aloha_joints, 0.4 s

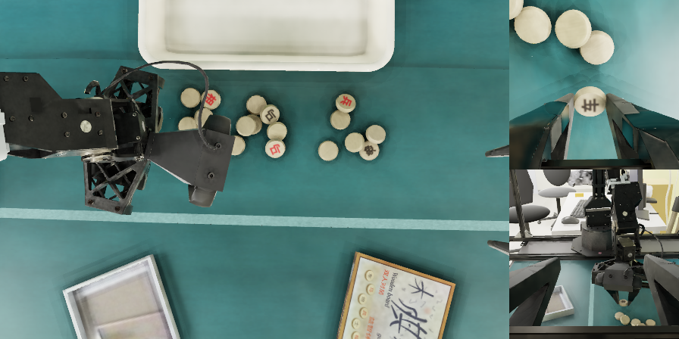R joints 1 -58 68 -1 -14 2, 1 -183 331, 0 100 7, 100 0 -1, 61. L joints 11 9 36 0 44 23, 61 146 26, 1 -2 -100, -98 22 -1, 21. Camera -10 2 863, 5 1 -100, 2 -100 -1
[0.187, 0.161, 0.620, 0.008, 0.769, 0.405, 0.35, 0.017, -1.004, 1.180, -0.017, -0.239, 0.028, 1.00]

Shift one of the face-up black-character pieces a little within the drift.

[0.186, 0.192, 0.638, 0.008, 0.730, 0.402, 0.21, 0.017, -1.004, 1.180, -0.017, -0.239, 0.028, 1.00]
